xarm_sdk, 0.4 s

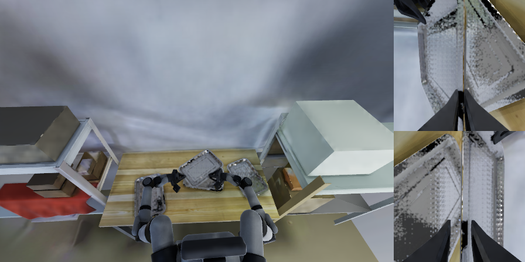R 472 -78 106, 33 82 -47, 44 31 84, 22. L 478 111 110, 27 -85 -44, -25 38 -89, 6. Camera -53 47 1164, 68 -4 -73, -5 -100 0
right.set_servo_cartesian([471.7, -77.9, 106.3, 119.1, -14.8, 150.1])
right.set_gripper_position(209)
left.set_servo_cartesian([477.6, 111.1, 109.6, -116.5, -6.4, -159.2])
left.set_gripper_position(54)

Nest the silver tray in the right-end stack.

right.set_servo_cartesian([475.1, -74.7, 105.9, 118.5, -14.7, 150.2])
right.set_gripper_position(0)
left.set_servo_cartesian([476.3, 108.8, 109.0, -116.5, -6.4, -159.6])
left.set_gripper_position(0)
